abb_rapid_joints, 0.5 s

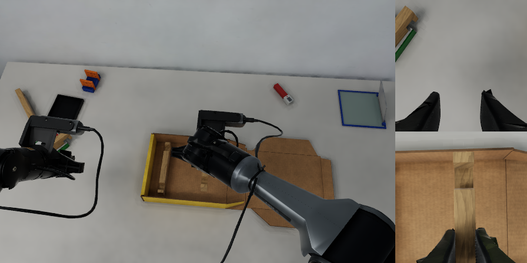R joints 50 106 -77 -20 55 62, 310 -33 119, 33 -2 -94, -3 -100 1, 14. L joints -4 67 -43 -2 45 1, 264 273 160, 42 -3 -91, -9 -100 0, 30. Camera 14 -31 821, 45 3 -89, 6 -100 0
T_ROB_R: MoveAbsJ [49.7,105.6,-77.4,-20.4,54.7,61.6], vmax, fine, tool0;
T_ROB_R: g_MoveTo 13.7;
T_ROB_L: MoveAbsJ [-4.0,66.7,-42.8,-2.4,44.7,1.1], vmax, fine, tool0;
T_ROB_L: g_MoveTo 29.8;

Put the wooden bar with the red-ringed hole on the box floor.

T_ROB_R: MoveAbsJ [49.3,110.7,-72.4,-23.6,45.1,66.0], vmax, fine, tool0;
T_ROB_R: g_MoveTo 0.0;
T_ROB_L: g_MoveTo 30.1;
